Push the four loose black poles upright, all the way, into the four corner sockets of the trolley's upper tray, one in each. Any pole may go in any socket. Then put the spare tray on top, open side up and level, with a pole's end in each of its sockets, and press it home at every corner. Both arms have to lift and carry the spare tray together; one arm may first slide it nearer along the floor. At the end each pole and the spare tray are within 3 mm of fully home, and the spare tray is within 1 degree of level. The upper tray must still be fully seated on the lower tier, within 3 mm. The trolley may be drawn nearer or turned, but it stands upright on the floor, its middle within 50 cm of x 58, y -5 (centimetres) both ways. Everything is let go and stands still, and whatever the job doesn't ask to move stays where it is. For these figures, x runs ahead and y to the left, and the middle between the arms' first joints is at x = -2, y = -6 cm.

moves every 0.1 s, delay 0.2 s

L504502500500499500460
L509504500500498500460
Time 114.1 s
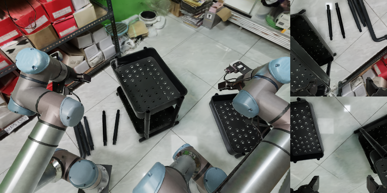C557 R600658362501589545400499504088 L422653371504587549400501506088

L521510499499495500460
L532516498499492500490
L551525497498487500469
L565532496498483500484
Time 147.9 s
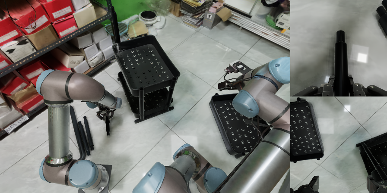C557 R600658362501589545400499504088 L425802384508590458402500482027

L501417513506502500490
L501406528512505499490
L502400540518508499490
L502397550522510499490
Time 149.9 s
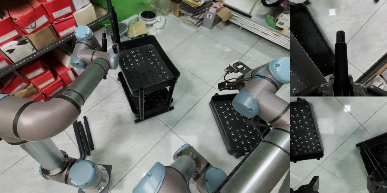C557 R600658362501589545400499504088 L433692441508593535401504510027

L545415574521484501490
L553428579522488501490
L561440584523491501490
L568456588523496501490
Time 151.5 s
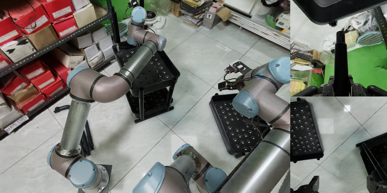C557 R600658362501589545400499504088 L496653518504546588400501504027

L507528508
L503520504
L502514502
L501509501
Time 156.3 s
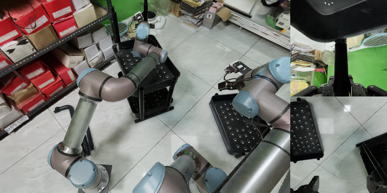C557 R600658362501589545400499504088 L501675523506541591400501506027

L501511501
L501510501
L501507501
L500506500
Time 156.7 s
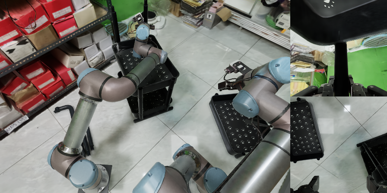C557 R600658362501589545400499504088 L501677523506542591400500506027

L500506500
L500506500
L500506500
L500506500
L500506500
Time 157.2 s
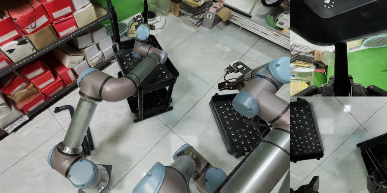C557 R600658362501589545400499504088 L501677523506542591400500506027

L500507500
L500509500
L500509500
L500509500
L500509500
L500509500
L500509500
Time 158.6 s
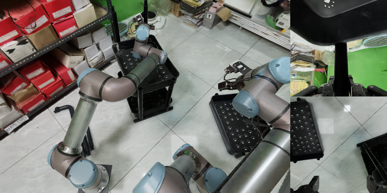C557 R600658362501589545400499504088 L501677523506541591400501506027

L500503496499500501517
L500496491
L499489476
L500479462
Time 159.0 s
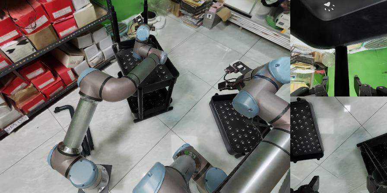C557 R600658362501589545400499504088 L501680523506543590400500506049

L491474442501501499500
L482473426500503499500
L460481421500506499500
L441491420499509499500
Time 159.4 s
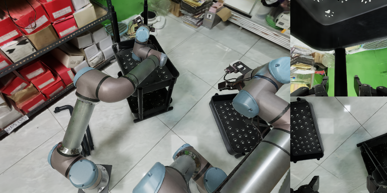C557 R600658362501589545400499504088 L500677515505543590400500506049

L425501423498512499500
L414508426498514500500
L410512428498515500500
L407514429498515500500
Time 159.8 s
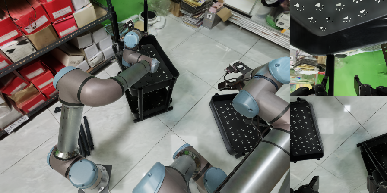C557 R600658362501589545400499504088 L487675497512544589401501513049

L407519429496514499500
L408522429494513499500
L410529429491510498500
L412535429488508498500
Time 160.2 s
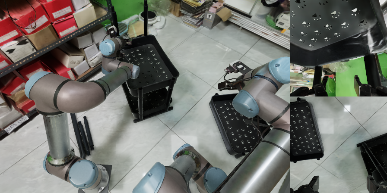C557 R600658362501589545400499504088 L464679482523547586403501525049

L416543429484504498500
L419551430480502498500
L425560431475498498500
L429566432472495498500
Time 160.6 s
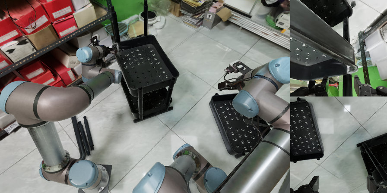C557 R600658362501589545400499504088 L442688466529555579405505531049

L435574433468491498500
L439579434465488498500
L443583435462486499500
L445586436461484499500
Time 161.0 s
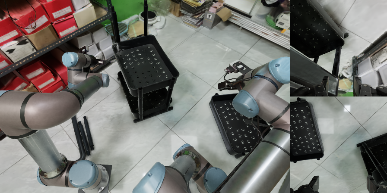C557 R600658362501589545400499504088 L424704451527571565404512526049

L446587436460484499500
L447589437459483499500
L448590437459483499500
L448589438459483500500
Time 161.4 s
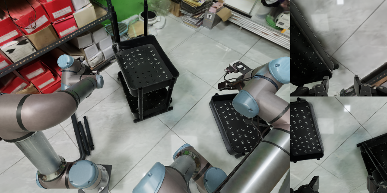C557 R600658362501589545400499504088 L410724436520589542402518509049

L448588437459483500500
L448588437459483500500
L449587438459483500500
L449587438459483499500
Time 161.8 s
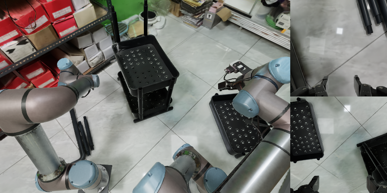C557 R600658362501589545400499504088 L396746422515598512402516489049

L453583441461484499500
L456579444463485499500
L467573451471488500500
L477567458478491500500
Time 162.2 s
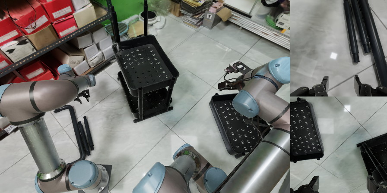C557 R600658362501589545400499504088 L384767408515597480405508471049

L488558466486494500500
L496550473492497500500
L500538481496498500500
L502529486
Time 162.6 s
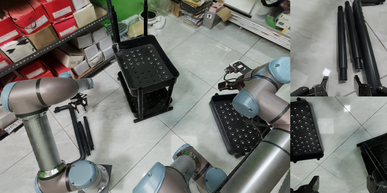C557 R600658362501589545400499504088 L377784397516591462408501462049

L502519491
L501511495
L501506497
L500503499
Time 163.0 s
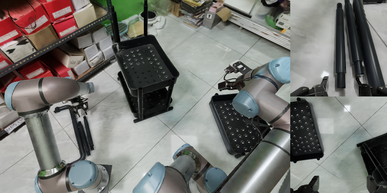C557 R600658362501589545400499504088 L377791394517590460408500461049

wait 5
L501505503
L503509506
L504515507
L505519508501500500500
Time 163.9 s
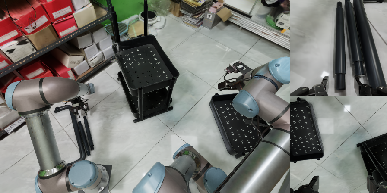C557 R600658362501589545400499504088 L377793393517590460408500461049

L505521505
L505523502
L508520501
L511518501
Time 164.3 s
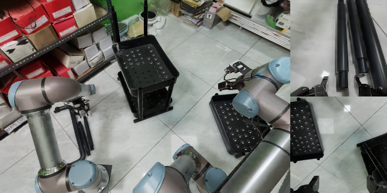C557 R600658362501589545400499504088 L378797394517590460408500460049

L517512504
L521508506
L524504509
L525502510
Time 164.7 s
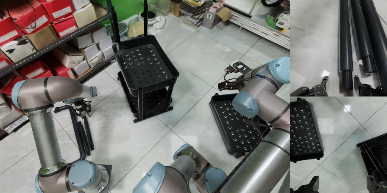C557 R600658362501589545400499504088 L380801395517590461408500460049

L524498510
L523495509
L515481505
L508468501
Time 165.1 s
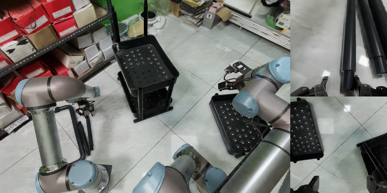C557 R600658362501589545400499504088 L386802396517590460408500460049

L505464483501503500500
L505465467501506500500
L508473452500509500500
L510481442500510500500
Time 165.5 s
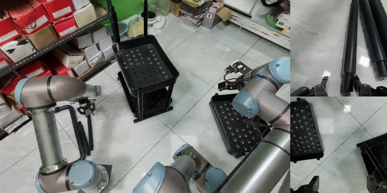C557 R600658362501589545400499504088 L388797396517590460408500461049

L511487444500510500500
L510491447501509500500
L508494459501508500500
L506495469501506500500
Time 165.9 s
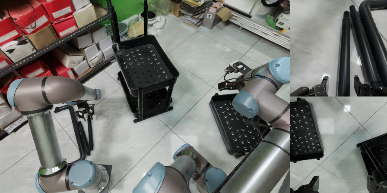C557 R600658362501589545400499504088 L390792383514590459405500468049

L504497481500504500500
L503497490
L502498496
L501498499
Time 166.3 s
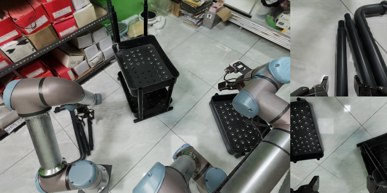C557 R600658362501589545400499504088 L391791375512590459404500472049

L501498500
L500498501
L500498501
hold
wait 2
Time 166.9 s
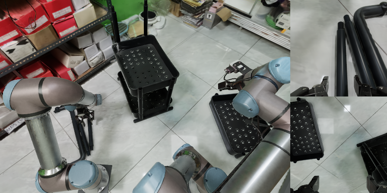C557 R600658362501589545400499504088 L391791373512590458404500473049

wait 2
L501505498
L502509496501500501500
L503514494
L504519491
L504521490
L503523489
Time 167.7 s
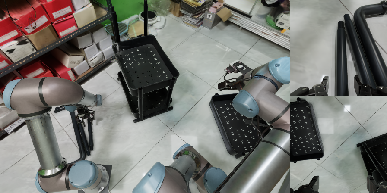C557 R600658362501589545400499504088 L392792373511591459404500474049

L503523489
L503523489
L503521490
L503519491
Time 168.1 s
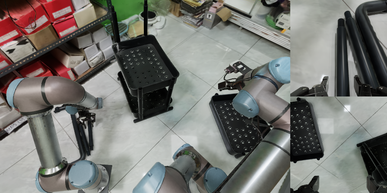C557 R600658362501589545400499504088 L392797371511591459404500474049

L502514493
L501509495
L501506496
L501504497
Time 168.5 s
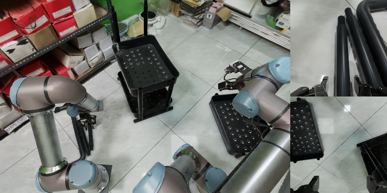C557 R600658362501589545400499504088 L393801369511591459404500474049

L501503498
L501502498
L501502499
hold
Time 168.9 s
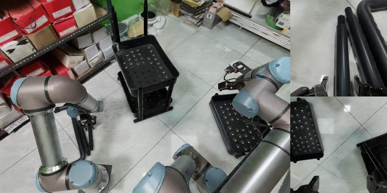C557 R600658362501589545400499504088 L393802369511591459404500474049

hold
hold
hold
hold
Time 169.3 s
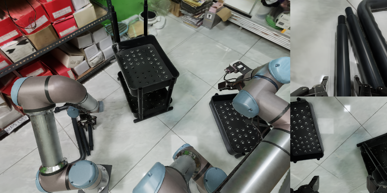C557 R600658362501589545400499504088 L393802368511591459404499474049

hold
L499499500501500500460
L499499500501500500460
L499499500501500500460
hold
L499498501500500500464
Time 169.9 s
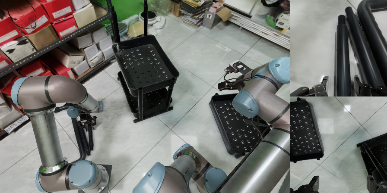C557 R600658362501589545400499504088 L393802368511591459404500474043

L500498501500500500472
L500493500500500500472
L500488500500500500472
L500471500
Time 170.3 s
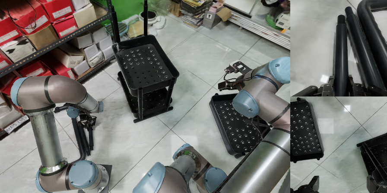C557 R600658362501589545400499504088 L393802368511591460404500474028

L500457499
L509436499501500500490
L517419499502501500490
L536411499506502500490
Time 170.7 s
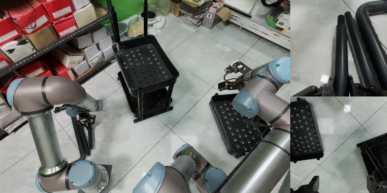C557 R600658362501589545400499504088 L393798368511591460404500474028

L552407499508502500490
L564407498511503499490
L572408498512503499490
L576409498513504499490
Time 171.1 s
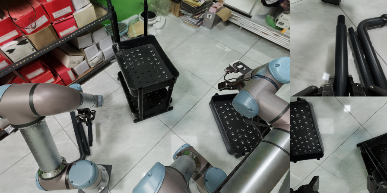C557 R600658362501589545400499504088 L400775369510593464403501475028

L578409498513504499490
L579409497513504500490
L580409497513504500490
L580410497513504500490
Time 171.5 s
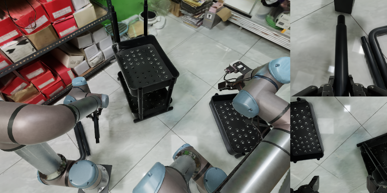C557 R600658362501589545400499504088 L418753368510596474403505478028

L580410497513504499490
L580409498514504499490
L580408499514504499490
L581409502515505499490
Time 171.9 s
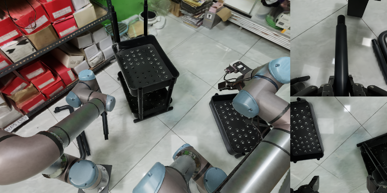C557 R600658362501589545400499504088 L437731367510598484402507482028

L581410505517506498490
L583412511519508498490
L585414516521510497490
L586417524525513496490
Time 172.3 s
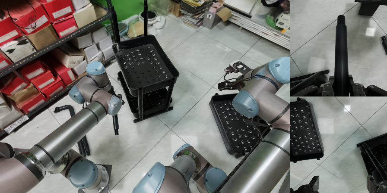C557 R600658362501589545400499504088 L456709367511599497401511487028

L588420530527515495490
L589423538531517494490
L590426543533519494490
L591430550535521493490
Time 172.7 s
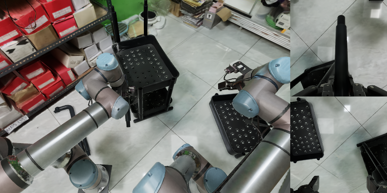C557 R600658362501589545400499504088 L476689372515598515401515500028

L591434554537523493490
L591436558538524493490
L591438560539524493490
L591439561540525493490
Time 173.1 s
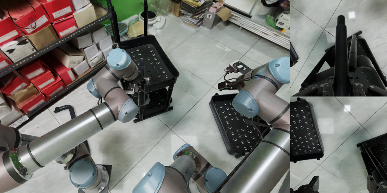C557 R600658362501589545400499504088 L498672383526588538404519522028

L590439561540525493490
L586443558538524493490
L581446555536523493490
L572459548532520494490
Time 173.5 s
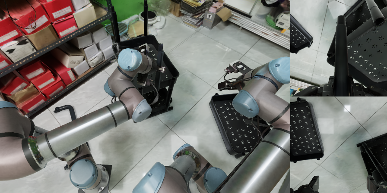C557 R600658362501589545400499504088 L518658395541573556412516544028

L564471543529518495490
L546493531521512496490
L530512521514508498490
L518520512508505499490
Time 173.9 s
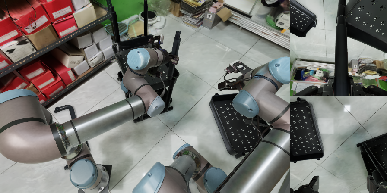C557 R600658362501589545400499504088 L539646408558549565424505564028

L509524506504502500490
L505519503
L503514502
L502509501
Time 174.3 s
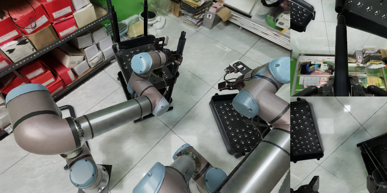C557 R600658362501589545400499504088 L544648412562542566427500568028

L502506501
L502505500
L502504500
L502503500
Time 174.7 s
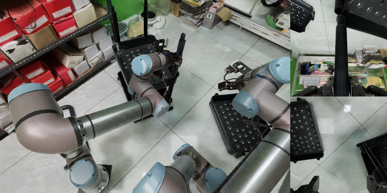C557 R600658362501589545400499504088 L544650412562542566427500568027

L502502500
hold
hold
hold
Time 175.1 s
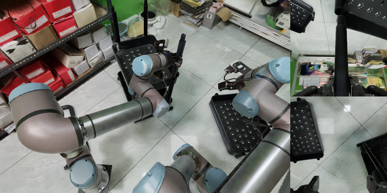C557 R600658362501589545400499504088 L545651412562542566427500568027

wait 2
L500502499
L500506498
L500509497
L500512497
L500513498
L500514498
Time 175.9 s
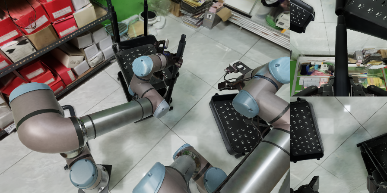C557 R600658362501589545400499504088 L545652412562542566427500568027

L500513500
L501511500
L501510502
L502509502
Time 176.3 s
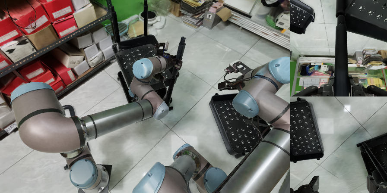C557 R600658362501589545400499504088 L545654411562542566427500568027

L501509502
L501509501
L500511500
L499513500
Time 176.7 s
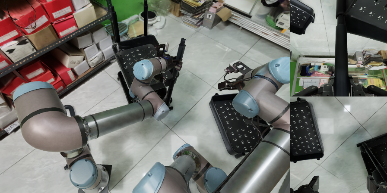C557 R600658362501589545400499504088 L546656412562542566427500568027

L499515500
L499516500
L499513500
L499514500
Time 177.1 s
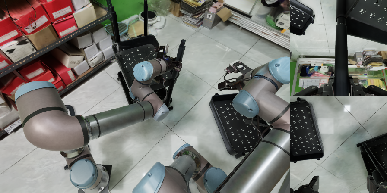C557 R600658362501589545400499504088 L546659412562542566427500568028

L499514500
L499513500
L499513500
L499512500
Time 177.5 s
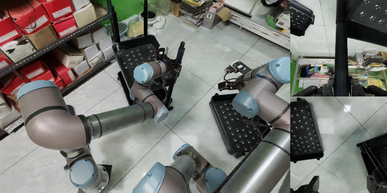C557 R600658362501589545400499504088 L546662412562542566427500568028

L500512499
L500510499
L500507499
L500504499
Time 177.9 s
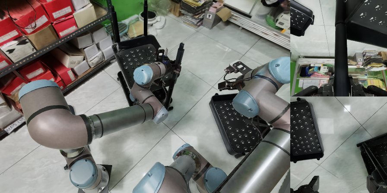C557 R600658362501589545400499504088 L546664412562542566427500568027

L500502500
L500502500
L500502500
L500502500
